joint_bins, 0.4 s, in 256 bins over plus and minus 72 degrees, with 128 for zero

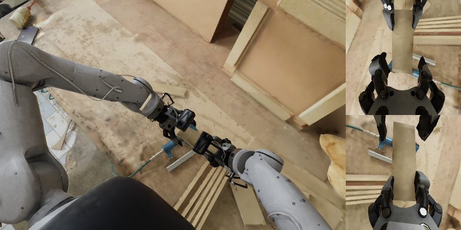R joints 41 -70 -53 -99 -7 -27 5, 406 2 141, 2 58 -81, 98 16 14, 54. L joints -28 -34 48 -110 24 -23 7, 389 97 141, 18 -80 -57, -98 -16 -8, 78. Camera 205 4 915, 25 22 -94, 66 -75 0

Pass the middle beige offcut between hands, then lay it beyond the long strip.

128 128 128 128 128 128 128 28 131 127 126 128 128 129 127 166
